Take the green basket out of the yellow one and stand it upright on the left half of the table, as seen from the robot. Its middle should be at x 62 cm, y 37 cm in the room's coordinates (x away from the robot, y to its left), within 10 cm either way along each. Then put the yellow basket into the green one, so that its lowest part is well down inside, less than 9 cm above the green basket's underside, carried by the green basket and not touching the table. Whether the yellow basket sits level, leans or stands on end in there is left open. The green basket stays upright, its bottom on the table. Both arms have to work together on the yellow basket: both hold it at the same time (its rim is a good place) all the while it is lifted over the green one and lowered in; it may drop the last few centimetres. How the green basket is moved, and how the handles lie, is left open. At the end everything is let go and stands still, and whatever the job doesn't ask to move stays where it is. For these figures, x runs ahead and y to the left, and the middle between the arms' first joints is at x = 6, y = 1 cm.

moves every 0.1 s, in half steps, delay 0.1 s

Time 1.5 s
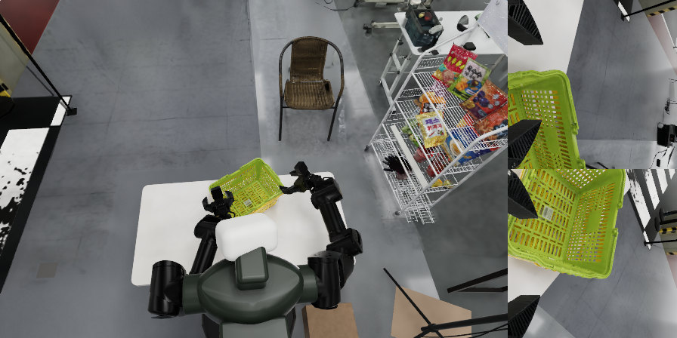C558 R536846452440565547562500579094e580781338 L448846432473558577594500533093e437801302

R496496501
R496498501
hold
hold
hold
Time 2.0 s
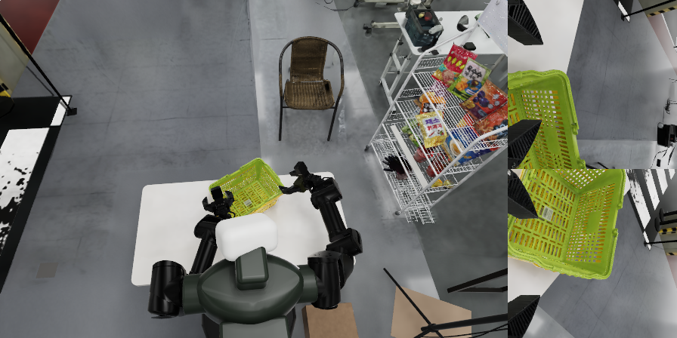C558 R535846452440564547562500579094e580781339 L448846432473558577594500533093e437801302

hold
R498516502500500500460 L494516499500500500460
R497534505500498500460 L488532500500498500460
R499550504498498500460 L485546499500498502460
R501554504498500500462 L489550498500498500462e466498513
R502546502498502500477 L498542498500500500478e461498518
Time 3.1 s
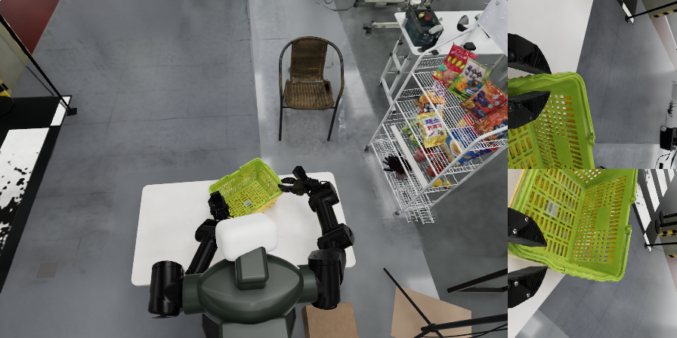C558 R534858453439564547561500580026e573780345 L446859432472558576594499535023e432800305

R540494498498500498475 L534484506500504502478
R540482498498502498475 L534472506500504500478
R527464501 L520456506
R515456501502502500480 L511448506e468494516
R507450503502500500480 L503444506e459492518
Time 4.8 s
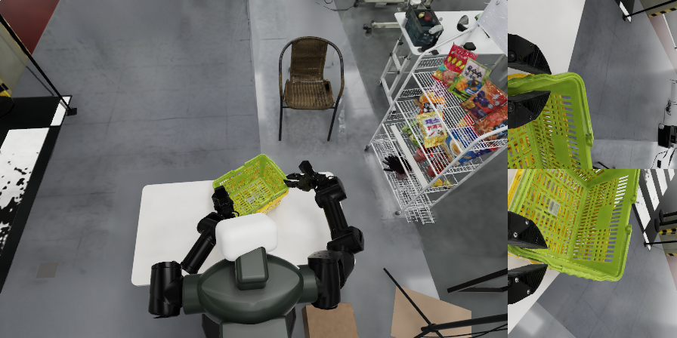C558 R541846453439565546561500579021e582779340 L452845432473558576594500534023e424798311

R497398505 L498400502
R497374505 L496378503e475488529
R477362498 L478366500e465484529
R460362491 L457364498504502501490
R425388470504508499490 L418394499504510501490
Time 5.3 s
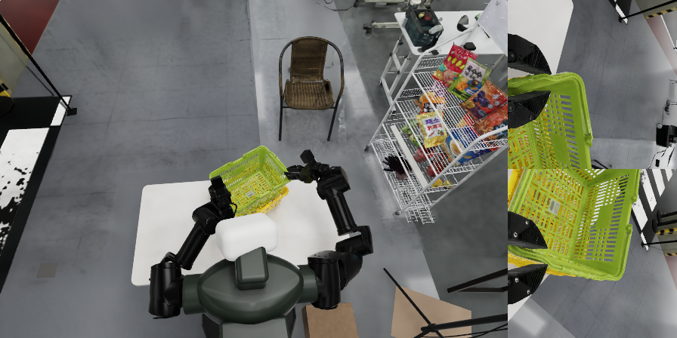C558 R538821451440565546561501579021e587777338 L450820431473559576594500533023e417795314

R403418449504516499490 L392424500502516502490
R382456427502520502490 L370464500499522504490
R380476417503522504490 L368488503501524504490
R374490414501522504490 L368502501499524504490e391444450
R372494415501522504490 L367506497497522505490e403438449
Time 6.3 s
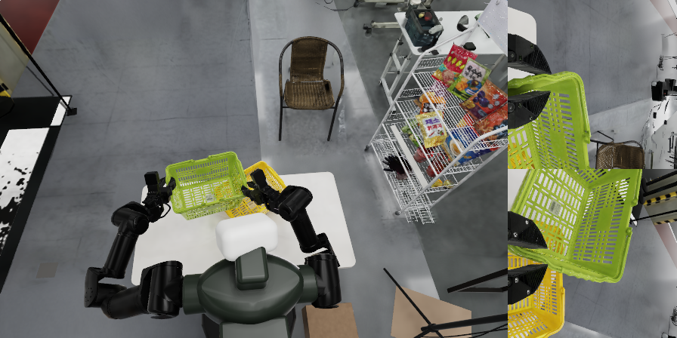C558 R485807421455564562581501558021e558793329 L395805429501557582600497501023e375771296

R344500448e401498505 L344520448497494505490
R354520450500496500481 L353540447495496505490
R365538456500496500482 L364558449494496503480
R384572459500496498482e491492516 L383590453494496501480
R401594464e494494511 L399610460496496501480
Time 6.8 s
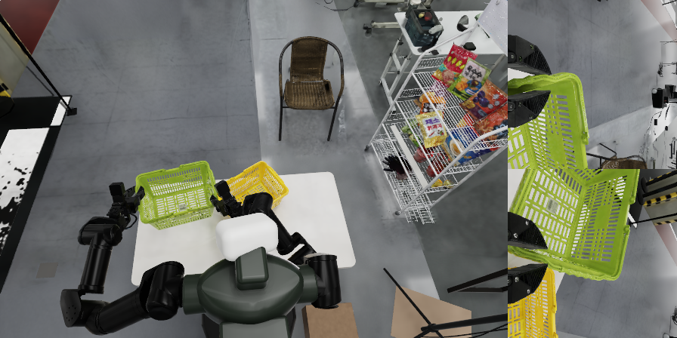C558 R451812411456564563583501556020e542793330 L360810419498557582600500503021e370763283

R436624472 L433634468
R455636478 L455644476
R481640487 L482638489
R494636491e506500499 L494630499
R503616495e503498506 L503608506
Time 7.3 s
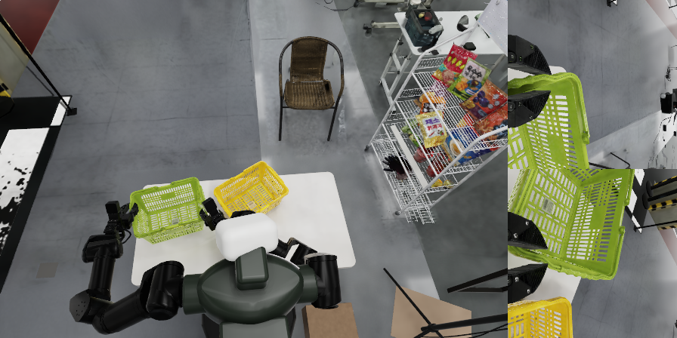C558 R438842407455564563582501557019e542794329 L347843413496558581600501503021e374770284

R504598499 L503590507
R502568502 L502558510
R502550498 L501542508
R500534498 L501526508
R501534494e497492515 L502526502
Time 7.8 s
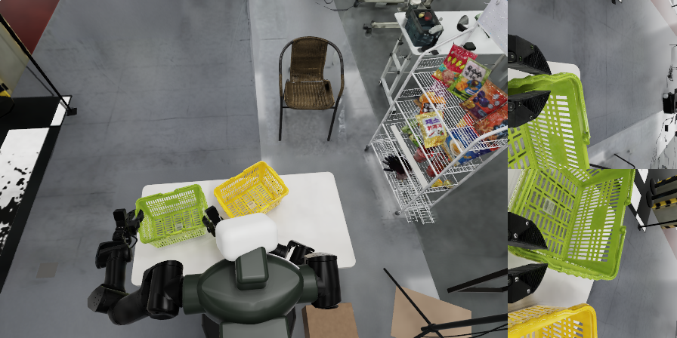C558 R438860407455563563582500557019e541794329 L347861414497558581600501504021e381779292

R503522495e501492516 L502516500
R503514495 L504510499
R507514495 L508506499
R507514495 L508506499
R507514495 L508506499
R507514493 L507508497
R507514493 L506506497
R507514493 L506506497
R505514493 L506506497
R505514493 L506506497
R505514493 L506506497
R505514493 L504506497
R505514493 L504504497
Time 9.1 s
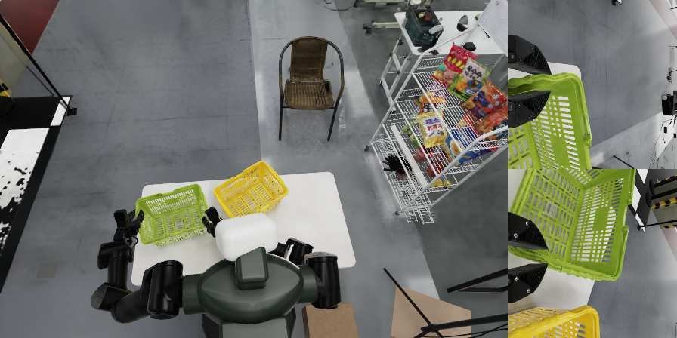C558 R437862407455563564582500557019e541793331 L346862414496557582600501505021e383780294

R505514493 L504504499
R507514493 L504504499
R507514493 L504504499
R505514493 L504504499
R505514493 L504504499
R507514493 L504504499
R507514493 L504502499
R505514493 L504502499
R505514493 L504502499
R507514493497500496529 L504504499500502498526
R507516493497500496529 L504504499500502498526
R505512493497500496524 L502500500500500500523
R499500496498500500510 L487486505502498502510
R495464497e516492519 L486458503
R496432499e526488528 L490432500
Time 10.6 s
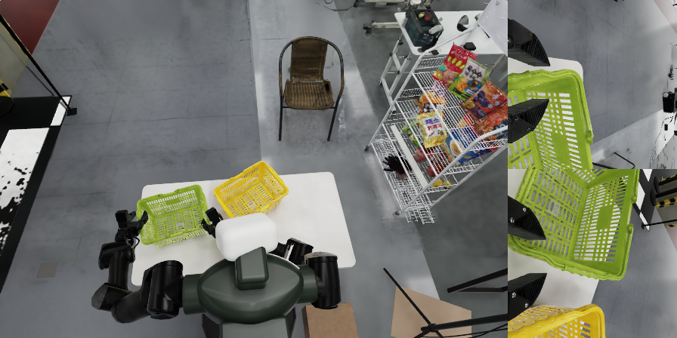C558 R439863406457565562582500557045e542792332 L349863414498558581600499504045e383780293

R527410523504496501540 L523416506501496504540
R560412537502494502540 L558422505499494504540
R603446560502494500539 L603458509498494500539
R612470566502494502521 L616490510500492500521
R625492566502494498510 L634506517502490498510
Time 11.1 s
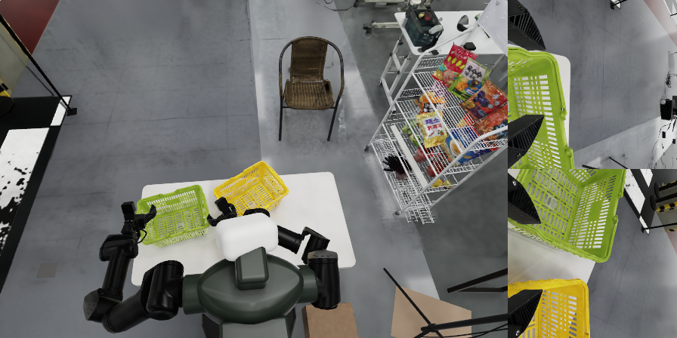C558 R453849413454566560579501561087e558788338 L362847417492558581600501510087e380777285

R622494562502494498500 L634508519500490498500
R620492565502494498500 L633500526502490498500
R620494565500494500500 L632496530504490497500e573558519
R621494567500494500500 L636498529503490495500e584558523
R625496568502494498500 L636498529503488495500
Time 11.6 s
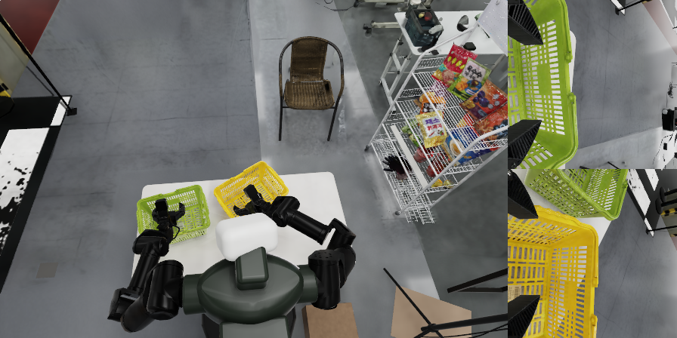C558 R484850426451567555575501566093e579779341 L394850420484559579598502519093e394788287

R625496566502494498500 L636498529504488497500
R625496566502494498500 L636498531504490497500
R624498564499494496500e527476503 L636498531503490495500
R624500564499496496500e517480505 L634498529503488495500
R620498565500498500500 L632496530501490496500
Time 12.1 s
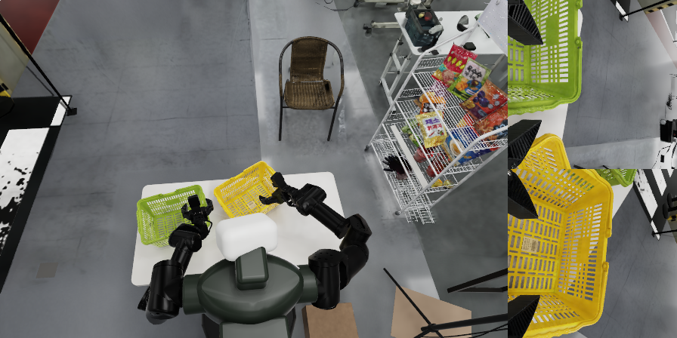C558 R515851441448569550570500572093e590771342 L426851425476558578596502529093e415798294

R620500563500496498500 L632498528501490496500e578508556
R598498553502496498500 L605494527504490497500e555500553
R573496543 L579496521
R531498523 L536494516
R504496509 L512494510
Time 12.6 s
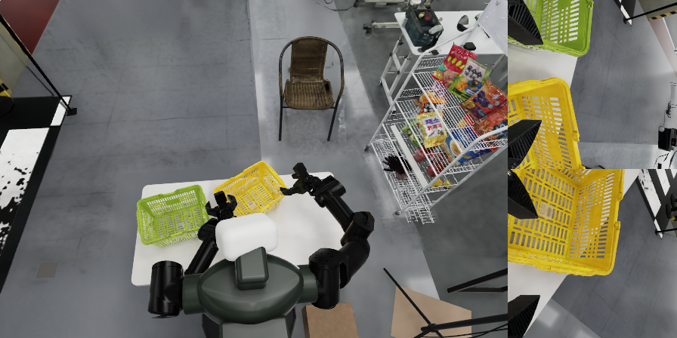C558 R540852452447570549568500574093e590767346 L452852429472558576594500535093e430800304

R486494503 L495496505
R488494502 L493498503
R491496504 L493500503
R491496504 L494500503
R492496501 L494498503
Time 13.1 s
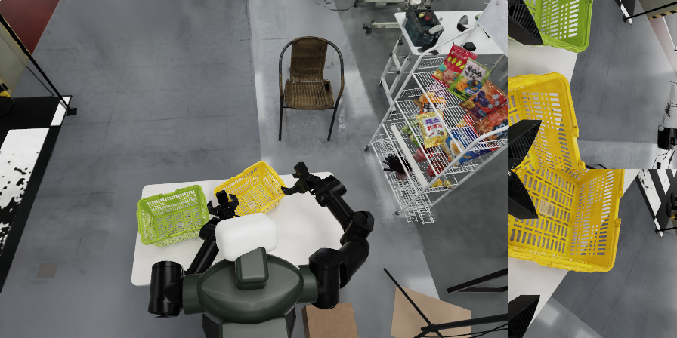C558 R540852453447570549568500574093e590767346 L453852430472558577594500535093e432800305

R496498501 L496498503
hold
hold
hold
hold
R498516502500498500460 L498518500500498500460
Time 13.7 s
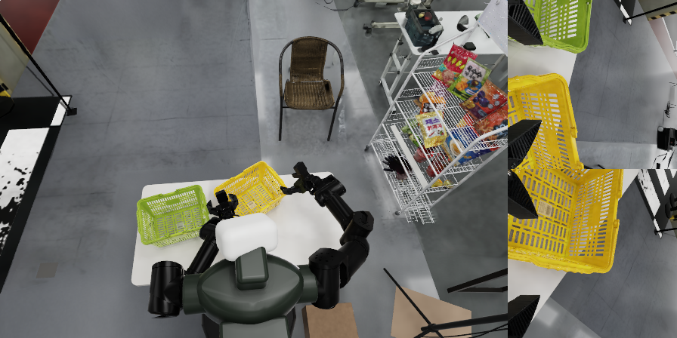C558 R539851453447569549568500574093e589767346 L452851430471558577594500535093e432800305

R500534502500500500460 L496536501500498500460
R500552500498500498460 L502550500498502500460e487496517
R502560498498500498462 L504552501498502500461e484494523
R501550496498502500478 L496542503500502502477
R504538497498502500487 L496532503500502502487
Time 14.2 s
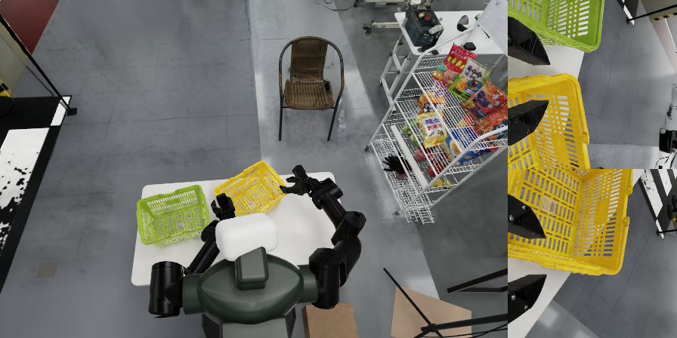C558 R539860454447569549567499574044e583770349 L452861430471558576593500536044e431799308

R503524495498500500460 L502518500500502500460
R502512498498500500463 L508506499500500500463e481494518
R502478500500500500474 L506476501500500500473e467492517
R499454496500500500478 L501452506500504502479
R496410499502498500478 L499408506502504502479
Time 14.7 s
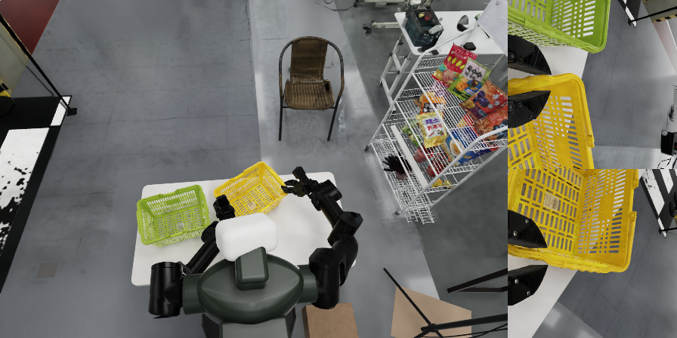C558 R539862453447570548568500573023e582770349 L452862430470559575593500537022e427799311

R496382501502498500478 L499382504502502500479
R488354502 L493360503
R482346501 L486352503e455486519
R462346495e539460491 L465352499e446482516
R445350490e524470497 L449356498
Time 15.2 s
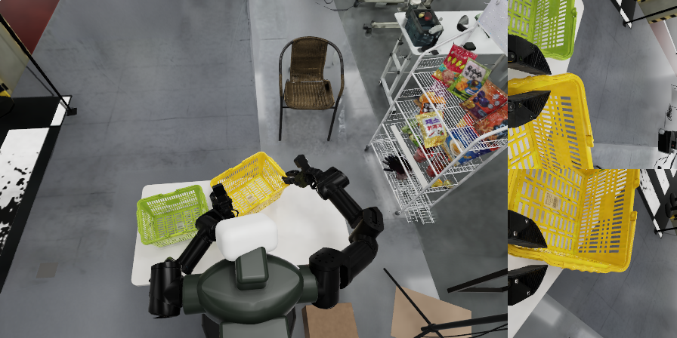C558 R538833452448571548568500573023e597760345 L450833429471559575593500536022e417796311

R416372475503502504490 L417378491504506501490
R397392463502504502490 L396400487502508502490
R374426449502506502490 L370434482501510504490e405466459
R364448440503508504490 L360460480503514504490e399458440
R361478431501510504490 L357490476501514504490
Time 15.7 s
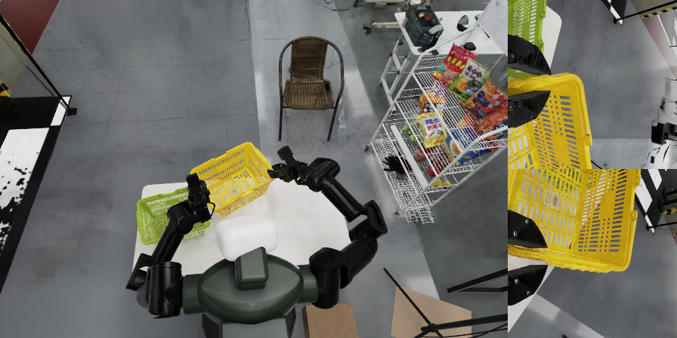C558 R516809444452570552573499568023e595759347 L427807426477558578595498530021e399789308

R362492427500512502490 L357504474497516505490
R359496425498512502490 L357508476497516505490
R359496425499512504490 L357508476497516507490
R359500425499510504490 L361512474497514505490
R359500423499510504490 L362514471495514505490
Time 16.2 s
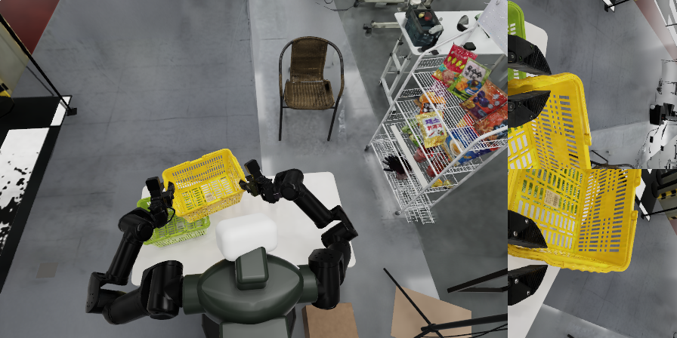C558 R484807428460570559582498557023e573776348 L393805423488556582599497516021e376773291

R357500425498510502490 L362514471495514505490
R358502427496508503490 L362514469495512505490
R361502435496504503490 L367514466496508503490
R369504442498502502490e413492504 L373514463496504503490
R396504455e442480515 L400510468
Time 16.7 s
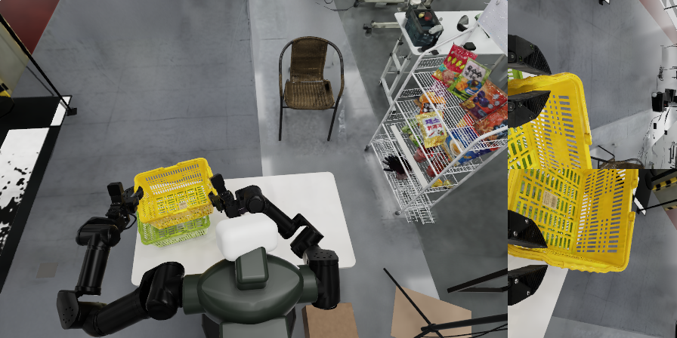C558 R450807413465570563587500548023e545784346 L360806417497557582600499505022e369759281

R420500466 L424506474
R458498482 L461500489
R482498491e497486515 L487498496
R497500494e504492509 L500494502
R497500496 L501494504
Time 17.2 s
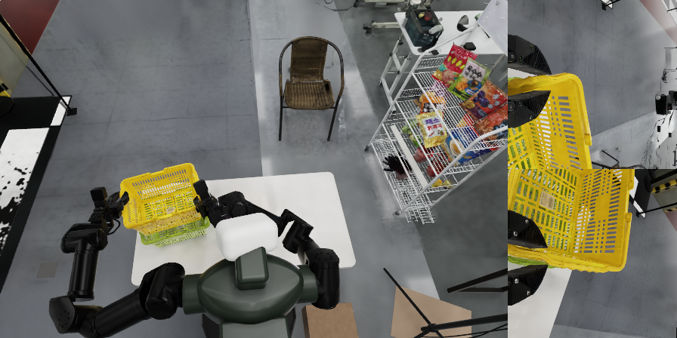C558 R437807408465570563588500548022e538780350 L347808413496558581600499505021e368757278

R497500496 L501494504
R497500496 L501494504
R497500496 L503494504
R497500496 L503494504
R497500496 L500496502
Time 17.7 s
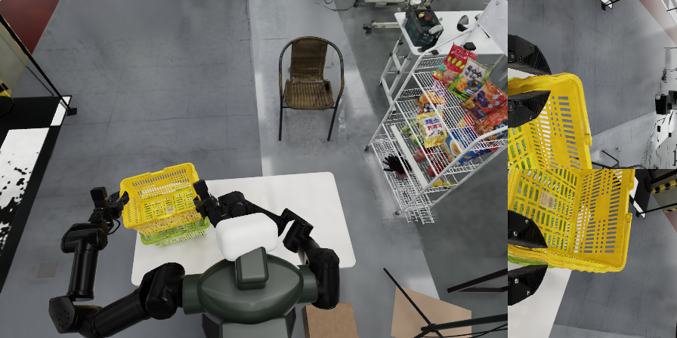C558 R437807408465569563587500548022e538779350 L347807413496558581600500505021e368757278

R497500496 L500496502
R499500496
R499500496
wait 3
R497524505 L499520504
R498546511502500502490 L496542511504500501490
R505578503506502501490 L502572502506500501490
R507596493508502500490e533520483 L506588489508500500490
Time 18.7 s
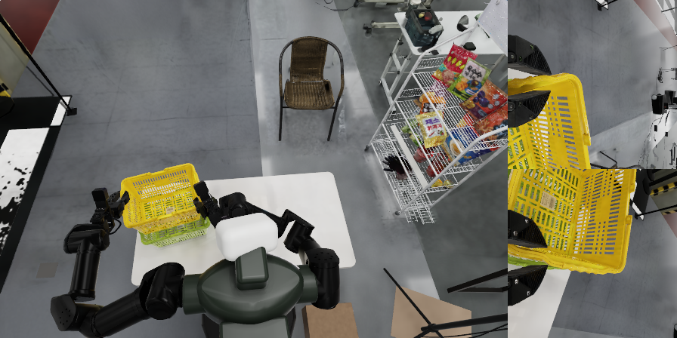C558 R437812409464568564587500549023e540780349 L346811415495555583600501505021e368758279

R506610489e528516485 L507608484
R507612497 L506614489
R506608501 L506608497
R509606502 L508606500
R509600504 L508600500
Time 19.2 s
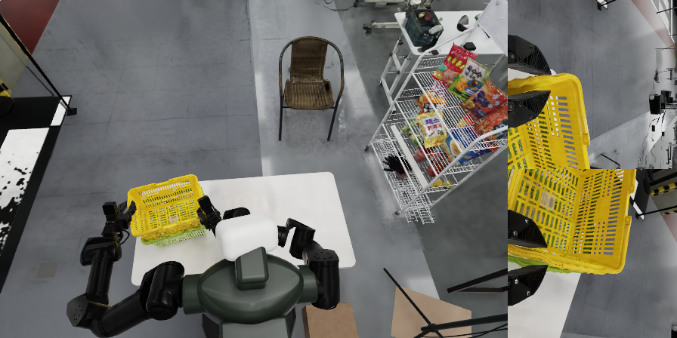C558 R436838408463566565587499550023e543785344 L346836413495553585600502505021e374768281

R509594504 L507594503
R507574505 L507574503
R509558504 L507560503
R505538507 L507540505
R507528507 L507530503
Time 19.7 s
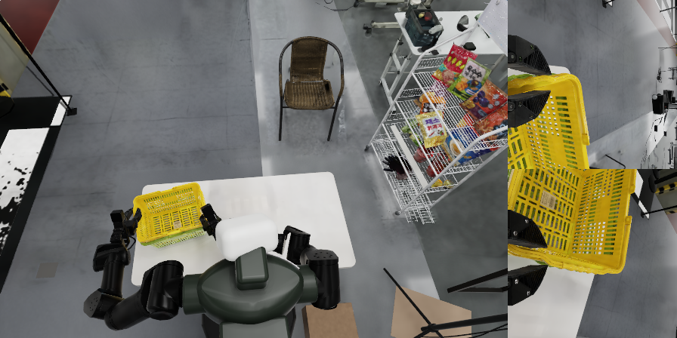C558 R436856407463566565587499550023e540788340 L346854413495553585600502505021e380777288

R507514507 L509516502
R509508504 L508512500
R509506504 L508508499
R509506504 L508508499
R507506505 L508508499
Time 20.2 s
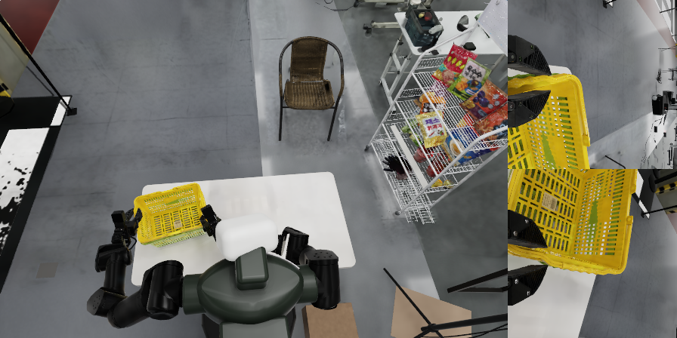C558 R436858408463566565587500550023e539788339 L346856413495553585600501505021e381779289

R507506505 L508508499
R507504505 L508508499
R509504504 L508506499
R509504504 L507506497
R507504505 L507506497
R507504503 L506506497
R505502503 L506504497
R505502503 L504504497
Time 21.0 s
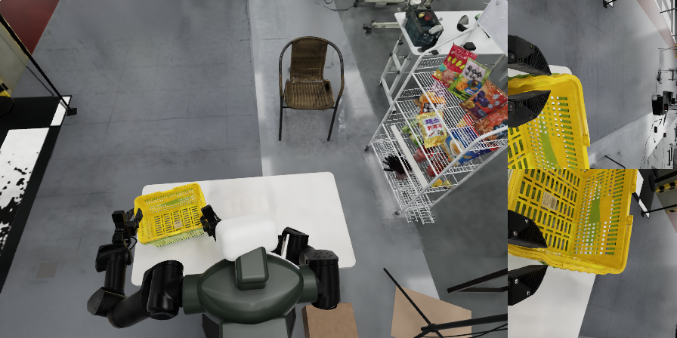C558 R437858408464566566587499549023e539788339 L346856414495553585600501505021e382779289

R505502503 L504504497
R505502503 L502504498
R502502502 L502504498
R502502502 L502504498
R502502502 L502502500
R502500502
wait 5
R502502502502500500525 L502504500500500500527
R502504502502500500525 L502504500500500500527
R502500502500500500522 L500500500500500500523
R501492506500502502510 L486488503500498502510
R501470506500502502540 L484468501500498502540
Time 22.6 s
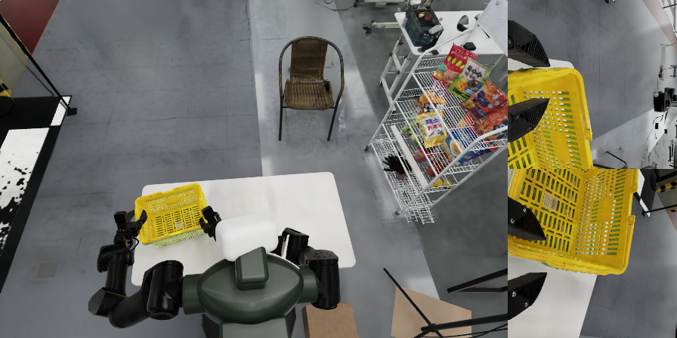C558 R437859407464566566587498549045e539788339 L349858413497553584600500503044e381779289

R501450506502500502540 L487452498500498502540
R497422507502500502539 L487430494501498504539
R497408507502502502521e520480531 L488420490499498504522
R495402493503500504510e521484526 L491420473498500502510
R497410476 L494428456
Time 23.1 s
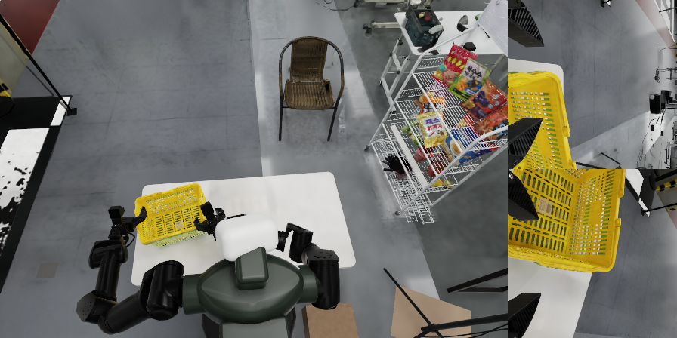C558 R438846406465567565587499549091e543786342 L348842414496552585600500505091e376772283

R500432465 L494456446
R498446468 L496476446
R501474482 L495496462
R497488496 L493504483
R501494504 L493504493
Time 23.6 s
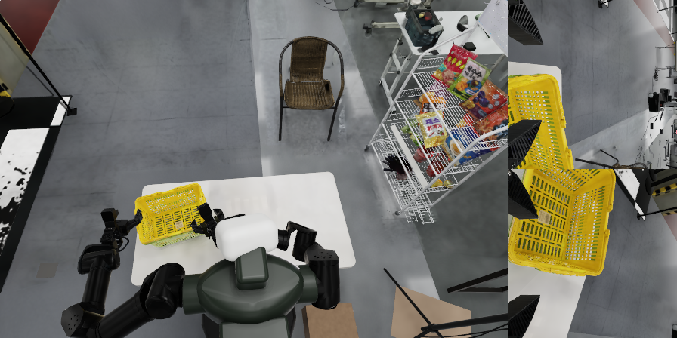C558 R437834399463566565587499550093e546786343 L348832405497553585600500504093e373764273

R501494506 L492498500
R501494506 L492498500
R501494504 L492496500
R501496504 L494498499
R500496502 L496500499
hold
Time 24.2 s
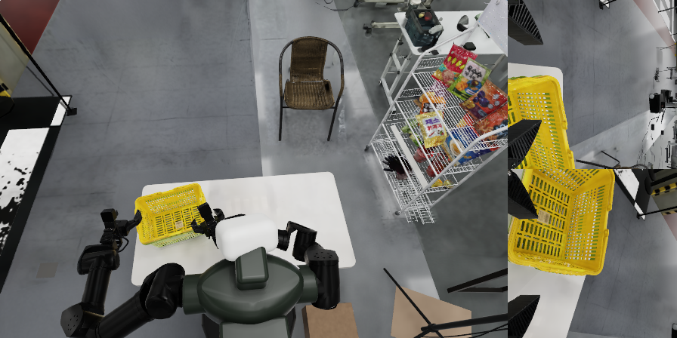C558 R438834399463566566587499549093e546786343 L348832405496553585600501504093e373764272

hold
hold
hold
hold
hold
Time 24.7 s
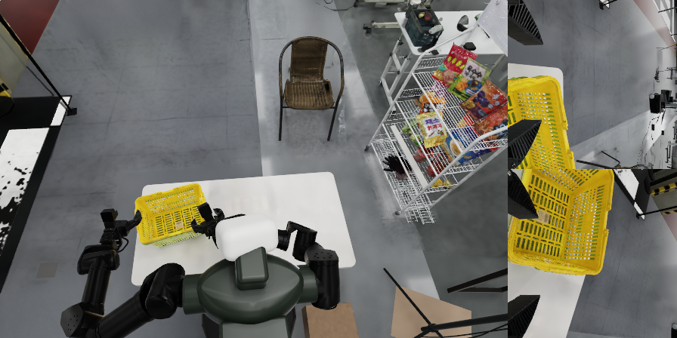C558 R438834399464566566587499549093e546786343 L348832405496553585600501504093e373764272

hold
hold
hold
hold
hold
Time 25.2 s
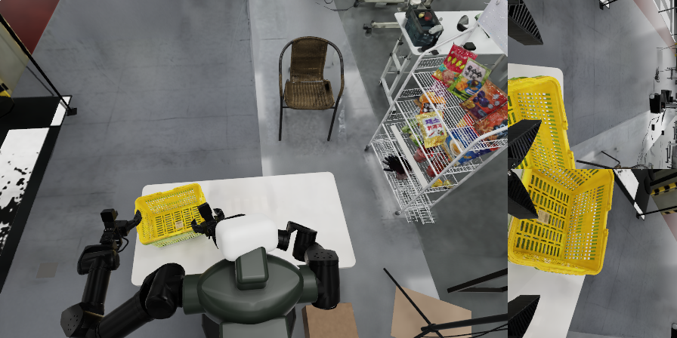C558 R438834399464566566587499549093e546786343 L347832404496553585600501505093e373764272

done
